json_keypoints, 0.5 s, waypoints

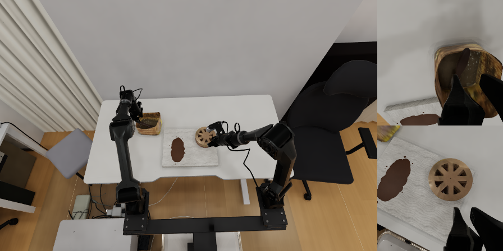R 305 -92 161, 43 22 -87, 41 -91 -3, 22. L 496 357 114, -2 -7 -100, 97 -25 0, 37. Camera -189 45 1166, 51 1 -86, -3 -100 -3
{"right": {"points": [253.1, -118.6, 266.3, 296.4, -73.0, 162.0, 313.4, -111.1, 160.8]}, "left": {"points": [498.8, 366.3, 233.6, 523.7, 350.3, 113.9, 468.1, 364.5, 114.1]}}

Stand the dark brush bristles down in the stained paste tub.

{"right": {"points": [253.1, -118.6, 266.2, 296.6, -73.2, 162.0, 313.4, -111.0, 160.7]}, "left": {"points": [501.5, 367.4, 184.3, 526.4, 350.1, 64.7, 470.7, 364.8, 64.8]}}
